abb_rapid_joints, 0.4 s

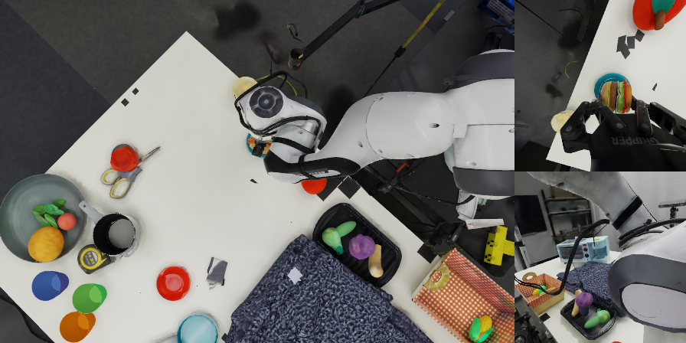R joints -29 35 -23 -118 26 149 -6, 347 -465 49, 0 0 -100, 91 43 0, 60. Camera 551 -309 1215, -10 -9 -99, -67 74 0
MoveAbsJ [-29.4,35.2,-22.5,-118.5,26.4,149.4,-6.1], vmax, fine, tool0;
g_MoveTo 60.2;

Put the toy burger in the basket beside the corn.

MoveAbsJ [-23.6,22.9,-27.6,-124.4,18.2,144.0,-3.5], vmax, fine, tool0;
g_MoveTo 20.9;
